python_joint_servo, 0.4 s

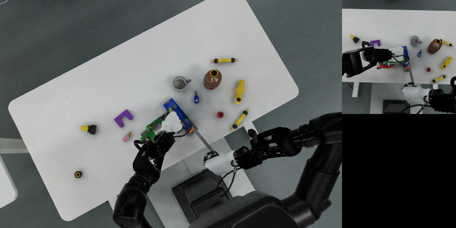R joints 115 -42 -31 129 -126 2 14, 215 -92 169, -14 -24 -96, -22 95 -21, 20, tips -67 135 178, -68 171 195, -65 125 143, -84 131 131, -103 137 120. L joints -102 8 37 -71 97 -1 -13, 419 28 87, -5 25 -97, 19 -95 -25, 15, tips 39 117 194, 42 167 209, 45 124 155, 66 127 146, 87 134 139. Camera 343 54 1395, 9 -5 -99, -48 -88 0
right.servo_j([2.014, -0.741, -0.548, 2.244, -2.200, 0.032, 0.242])
right.gripper.move(0.020)
right.move_thumb(-0.067, 0.135, 0.178)
right.move_index(-0.068, 0.171, 0.195)
right.move_middle(-0.065, 0.125, 0.143)
right.move_ring(-0.084, 0.131, 0.131)
right.move_little(-0.103, 0.137, 0.120)
left.servo_j([-1.786, 0.136, 0.651, -1.240, 1.699, -0.021, -0.231])
left.gripper.move(0.015)
left.move_thumb(0.039, 0.117, 0.194)
left.move_index(0.042, 0.167, 0.209)
left.move_middle(0.045, 0.124, 0.155)
left.move_ring(0.066, 0.127, 0.146)
left.move_little(0.087, 0.134, 0.139)

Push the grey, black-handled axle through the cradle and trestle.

right.servo_j([1.774, -0.583, -0.636, 2.147, -2.392, 0.014, 0.036])
right.gripper.move(0.000)
left.gripper.move(0.000)
